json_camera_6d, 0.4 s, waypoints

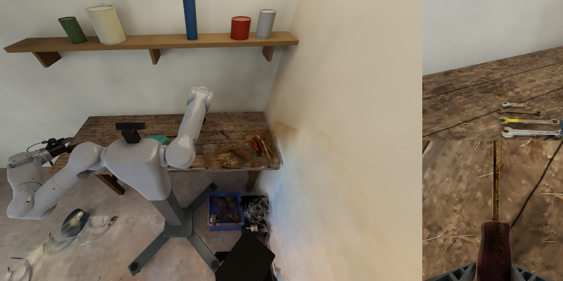R -95 -129 1218, -15 71 69, -50 -65 57, 19. L -833 2 976, 47 -48 74, 88 33 -34, 83. Camera 942, -2 -65 -76
{"right": {"position": [-0.095, -0.129, 1.218], "rotation": [-0.851, 0.260, -0.457, -0.503, -0.653, 0.565], "gripper": 0.019}, "left": {"position": [-0.833, 0.002, 0.976], "rotation": [0.079, -0.814, -0.576, 0.881, 0.326, -0.341], "gripper": 0.083}}

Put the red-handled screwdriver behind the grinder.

{"right": {"position": [-0.264, -0.139, 1.237], "rotation": [-0.972, -0.010, -0.237, -0.148, -0.752, 0.642], "gripper": 0.000}, "left": {"position": [-0.833, 0.002, 0.976], "rotation": [0.079, -0.814, -0.576, 0.881, 0.326, -0.341], "gripper": 0.083}}
